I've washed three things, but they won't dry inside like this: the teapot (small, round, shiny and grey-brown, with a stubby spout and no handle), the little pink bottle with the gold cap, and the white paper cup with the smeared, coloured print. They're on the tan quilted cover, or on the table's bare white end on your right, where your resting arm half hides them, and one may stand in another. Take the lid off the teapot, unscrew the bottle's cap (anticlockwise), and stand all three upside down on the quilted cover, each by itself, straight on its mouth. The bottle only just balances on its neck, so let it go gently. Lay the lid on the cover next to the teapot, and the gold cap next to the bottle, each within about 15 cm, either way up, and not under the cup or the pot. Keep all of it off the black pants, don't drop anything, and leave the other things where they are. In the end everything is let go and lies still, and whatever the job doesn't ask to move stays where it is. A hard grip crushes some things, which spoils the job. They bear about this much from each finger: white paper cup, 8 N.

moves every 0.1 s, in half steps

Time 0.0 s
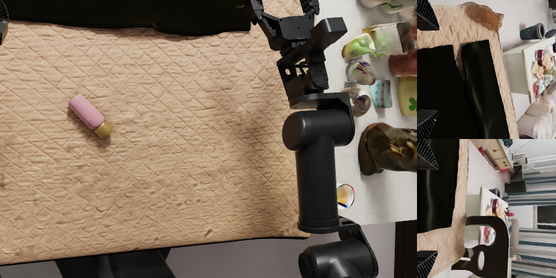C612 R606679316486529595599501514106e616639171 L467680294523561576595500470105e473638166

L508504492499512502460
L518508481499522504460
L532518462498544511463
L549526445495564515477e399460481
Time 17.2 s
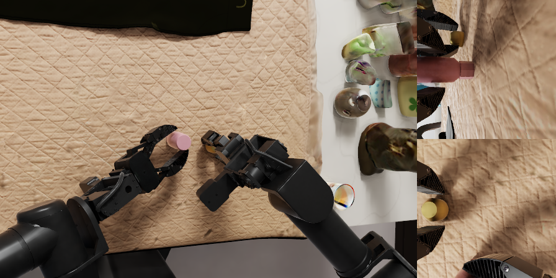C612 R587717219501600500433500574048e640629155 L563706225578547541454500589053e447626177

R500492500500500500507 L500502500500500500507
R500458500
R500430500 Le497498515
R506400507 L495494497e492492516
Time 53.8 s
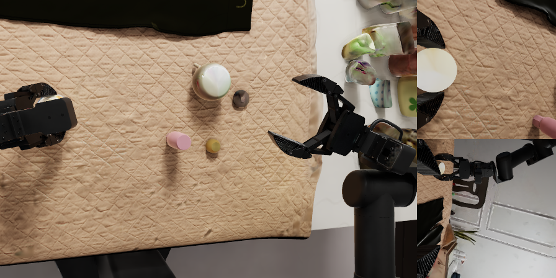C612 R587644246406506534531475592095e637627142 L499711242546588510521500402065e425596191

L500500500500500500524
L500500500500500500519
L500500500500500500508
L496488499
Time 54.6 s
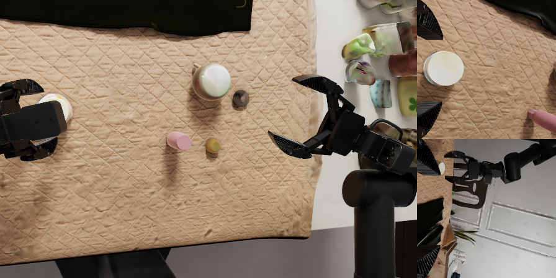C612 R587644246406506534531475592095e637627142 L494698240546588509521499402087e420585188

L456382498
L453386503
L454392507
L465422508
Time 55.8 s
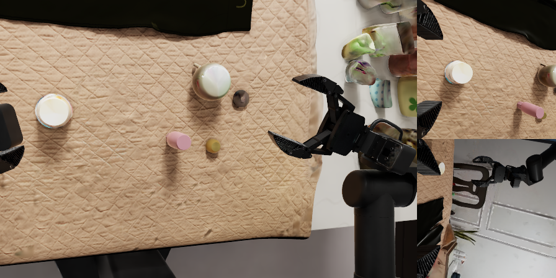C612 R587644246406506534531475592095e637627142 L482673240546588510521500402087e416562179

hold
hold
hold
hold
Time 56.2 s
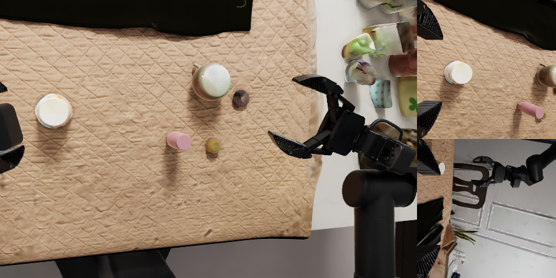C612 R587644246406506534531475592095e637627142 L482672240546588510521500402087e416562179

hold
hold
hold
hold
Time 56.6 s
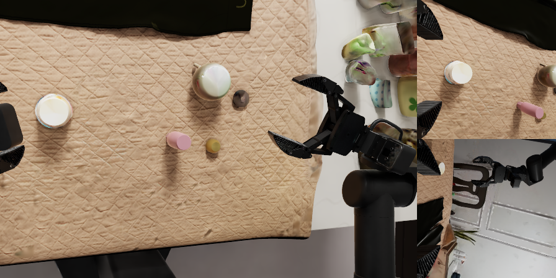C612 R587644246406506534531475592095e637627142 L482672240546588510521500402087e416562179

done
